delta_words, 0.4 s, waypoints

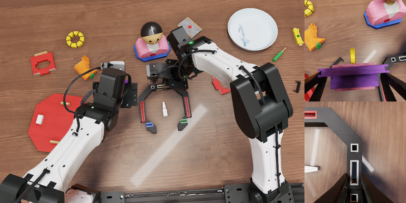R 33 832 348, -40 92 -6, -9 2 100, 20. L -119 746 306, 2 76 65, 100 1 -4, 80. Camera 850, -2 94 33, 100 2 0

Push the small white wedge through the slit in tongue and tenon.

R right 2 away 12 tipaway 1 tipleft 1 close 5 L right 0 close 40
